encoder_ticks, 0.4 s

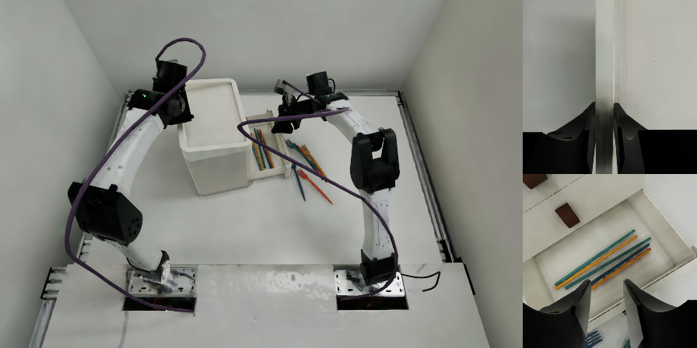R joints 16 130 109 -29 -52 -33, 487 -36 133, 15 86 -49, 95 -26 -17, 32. L joints -14 94 96 -50 -20 -20, 415 254 262, 69 18 -70, 25 -97 0, 15. Camera -175 12 950, 50 0 -87, 1 -100 0
2235,3522,3286,1713,1454,1671,32,1889,3114,3140,1476,1816,1818,15

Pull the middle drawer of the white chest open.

2251,3626,3439,1573,1290,1421,32,1892,3127,3147,1467,1821,1814,0
